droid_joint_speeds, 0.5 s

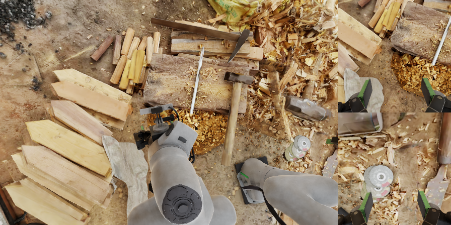R joints -14 -35 -72 -155 -43 131 -15, 65 -562 135, 4 4 -100, -57 -82 -6, 80. L joints 5 -62 6 -161 2 125 10, 343 251 378, 44 0 -90, 1 -100 1, 88. Camera 328 275 1031, 7 -11 -99, -23 -97 9

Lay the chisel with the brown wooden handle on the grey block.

[0.42, 0.10, -0.56, 0.24, 0.00, 0.10, -0.15, 0.09, 0.00, 0.00, 0.00, 0.00, 0.00, 0.00, 0.00, 0.00]
